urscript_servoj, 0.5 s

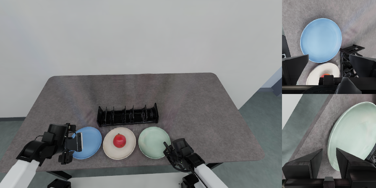R joints 20 44 16 -35 -9 73, 165 -210 32, 39 30 -87, 68 54 49, 28. L joints -14 49 50 -63 -7 80, 206 270 168, 48 -1 -88, 88 -4 48, 92. Camera -71 -45 834, 65 -4 -75, -4 -100 1
servoj([0.3406, 0.7654, 0.2852, -0.6048, -0.1519, 1.2823]) # right
rq_move(177) # right
servoj([-0.2478, 0.8507, 0.8804, -1.0951, -0.1137, 1.3981]) # left
rq_move(2) # left

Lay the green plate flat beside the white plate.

servoj([0.2190, 0.8594, 0.5570, -0.8049, -0.2034, 1.1715]) # right
rq_move(0) # right
rq_move(0) # left
